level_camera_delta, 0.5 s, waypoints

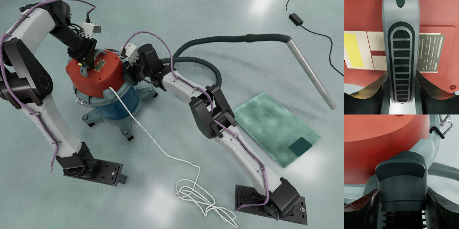R -246 647 538, -82 33 47, 49 -2 87, 50. L -399 563 523, 14 96 23, 88 -2 -47, 28. Camera 1000, -8 90 44, 100 9 0

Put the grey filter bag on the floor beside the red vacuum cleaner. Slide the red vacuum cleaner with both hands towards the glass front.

R478501503499507505460 L496496518503511499472
